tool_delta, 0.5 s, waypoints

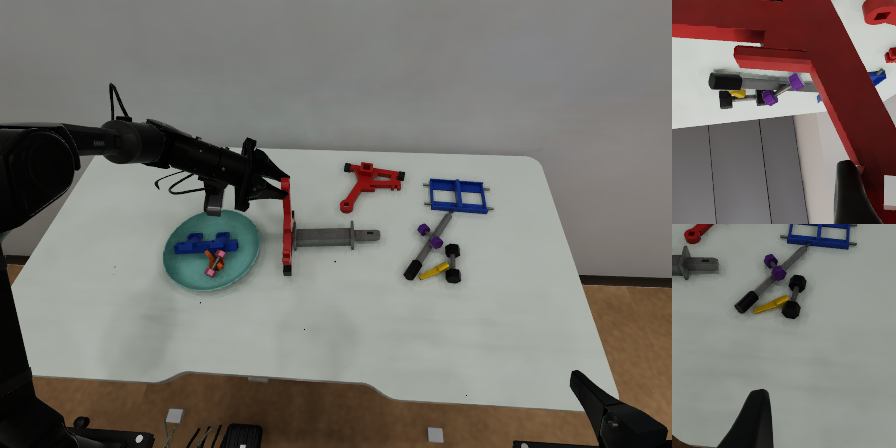R 280 353 70, -4 63 78, 100 -2 7, 99. L -103 501 443, 82 57 9, -2 -13 99, 32. Camera 658, 0 82 58, 100 0 0

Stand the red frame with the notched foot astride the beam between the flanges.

R500500500 L510496505500499499468
